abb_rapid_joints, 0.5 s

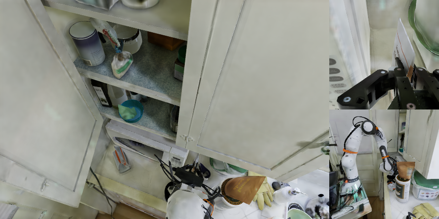R joints -7 22 -7 -140 -161 131 -2, 563 -201 116, 79 -47 -41, -52 -86 -1, 7. Camera 245 9 1252, 51 -6 -85, -11 -99 1
MoveAbsJ [-6.9,22.4,-7.1,-139.6,-160.5,130.9,-2.2], vmax, fine, tool0;
g_MoveTo 7.3;

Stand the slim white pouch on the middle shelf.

MoveAbsJ [-6.4,19.0,-7.3,-142.0,-158.5,131.5,-4.5], vmax, fine, tool0;
g_MoveTo 0.0;
